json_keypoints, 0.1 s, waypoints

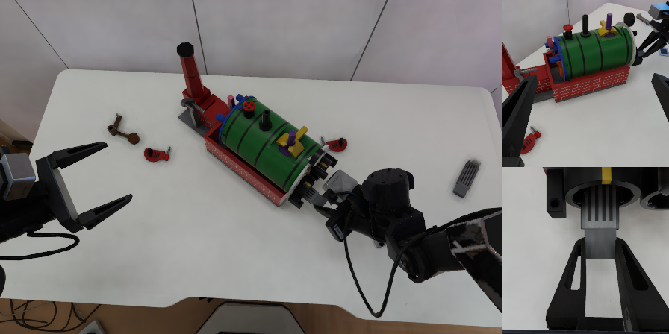R 346 -133 75, 46 54 -71, 77 -64 1, 25. L 320 230 276, 55 -82 -14, -83 -56 -1, 97. Camera 146 11 729, 39 1 -92, 4 -100 0
{"right": {"points": [291.3, -197.1, 160.4, 328.9, -118.2, 75.1, 363.5, -146.8, 75.7]}, "left": {"points": [253.5, 329.0, 292.5, 271.2, 197.8, 275.3, 368.3, 262.9, 275.9]}}

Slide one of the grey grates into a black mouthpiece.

{"right": {"points": [295.6, -190.9, 159.9, 335.1, -113.0, 75.0, 367.1, -139.6, 75.7]}, "left": {"points": [253.5, 328.9, 292.5, 271.2, 197.7, 275.3, 368.5, 263.1, 276.1]}}
